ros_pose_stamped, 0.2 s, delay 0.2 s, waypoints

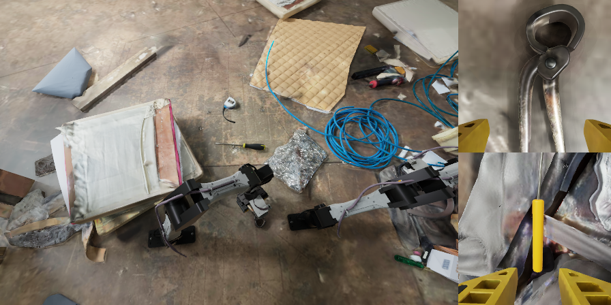R 93 -767 101, 6 -18 -98, 13 -97 18, 30. L 91 -59 53, -32 -21 -92, -43 90 -6, 70. Camera -43 80 902, 42 -6 -90, -11 -99 1
right_pose: {position: {x: 0.0926, y: -0.7672, z: 0.1014}, orientation: {x: 0.993, y: 0.070, z: 0.026, w: 0.091}}
right_gripper: {position: 0.0300}
left_pose: {position: {x: 0.0912, y: -0.0591, z: 0.0526}, orientation: {x: 0.209, y: -0.958, z: 0.069, w: 0.184}}
left_gripper: {position: 0.0699}

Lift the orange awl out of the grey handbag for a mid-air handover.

right_pose: {position: {x: 0.0985, y: -0.7727, z: 0.0728}, orientation: {x: 0.995, y: 0.053, z: 0.011, w: 0.085}}
right_gripper: {position: 0.0290}
left_pose: {position: {x: 0.0788, y: -0.0636, z: 0.0198}, orientation: {x: 0.214, y: -0.958, z: 0.039, w: 0.189}}
left_gripper: {position: 0.0690}
